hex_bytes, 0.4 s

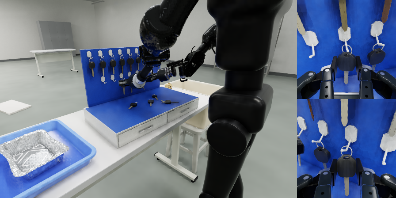R -39 244 944, -89 30 33, 35 1 94, 33. L -132 243 859, -55 30 78, 83 8 55, 35. Camera 410, 0 36 93, 100 0 0

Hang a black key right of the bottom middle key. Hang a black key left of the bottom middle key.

7FE7F780E7FB80C7F974580180580980B7FC814739
